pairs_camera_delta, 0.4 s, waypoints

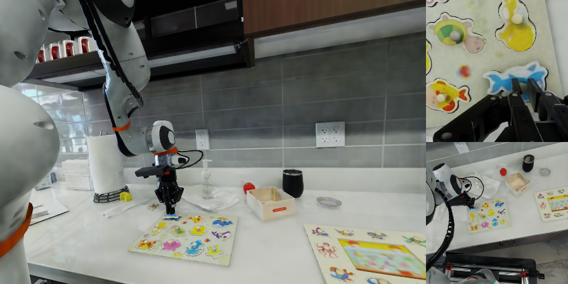R -162 263 662, 12 99 -11, -86 16 48, 11. Camera 352, -7 -99 -11

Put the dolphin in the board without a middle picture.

position x=-1 y=+1 z=+5 rotation rx=+0.5 ry=+0.0 rz=+0.0 grip=+13
